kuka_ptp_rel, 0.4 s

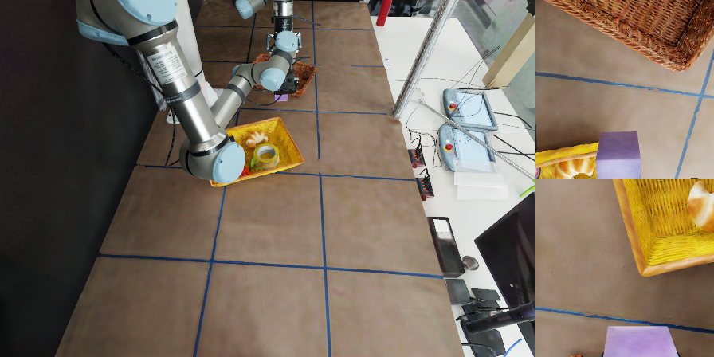R joints 37 -58 105 -81 124 153, 415 -87 176, -5 32 -95, -99 -14 0, 53. L joints -36 -137 -108 -87 -118 -171, 421 0 276, 5 -32 -95, 99 13 1, 87. Camera 425 -1136 1004, -4 57 -82, 100 6 -1

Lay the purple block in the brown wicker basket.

R: PTP_REL {A1 0.03, A2 -0.07, A3 -0.04, A4 0.14, A5 0.04, A6 -0.01}
R: GRIP(12.9)
L: PTP_REL {A1 -0.04, A2 0.15, A3 -0.11, A4 -0.08, A5 -0.02, A6 0.00}
